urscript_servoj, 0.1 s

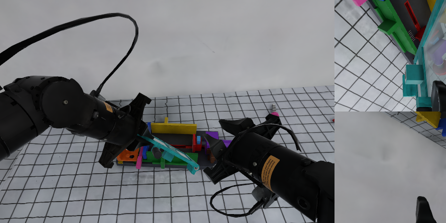R joints 68 70 -48 -69 39 -114, 261 -46 265, 80 37 -47, -53 80 -28, 33. L joints -27 77 -64 -15 51 -71, 283 95 227, 35 -42 -84, 66 -53 54, 7. Camera 24 39 577, 69 2 -72, -1 -100 -4
servoj([1.1815, 1.2256, -0.8374, -1.2100, 0.6844, -1.9900]) # right
rq_move(171) # right
servoj([-0.4708, 1.3405, -1.1203, -0.2597, 0.8838, -1.2450]) # left
rq_move(237) # left

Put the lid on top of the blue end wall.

rq_move(169) # right
servoj([-0.5186, 1.3598, -1.1717, -0.0688, 0.8712, -1.1871]) # left
rq_move(255) # left
